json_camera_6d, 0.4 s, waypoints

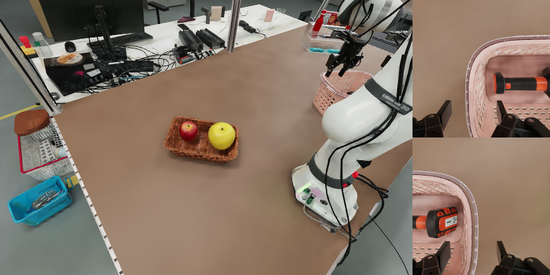R 892 -312 982, -6 65 76, 98 -11 18, 65. L 604 -297 940, -9 65 76, 98 -6 17, 65. Camera 671, 8 -66 -75
{"right": {"position": [0.892, -0.312, 0.982], "rotation": [-0.202, -0.751, 0.628, 0.977, -0.115, 0.177], "gripper": 0.065}, "left": {"position": [0.604, -0.297, 0.940], "rotation": [-0.155, -0.760, 0.631, 0.984, -0.063, 0.167], "gripper": 0.065}}

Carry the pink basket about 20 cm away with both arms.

{"right": {"position": [0.884, -0.309, 0.984], "rotation": [-0.170, -0.750, 0.639, 0.982, -0.078, 0.170], "gripper": 0.065}, "left": {"position": [0.598, -0.285, 0.936], "rotation": [-0.167, -0.746, 0.644, 0.983, -0.074, 0.169], "gripper": 0.065}}
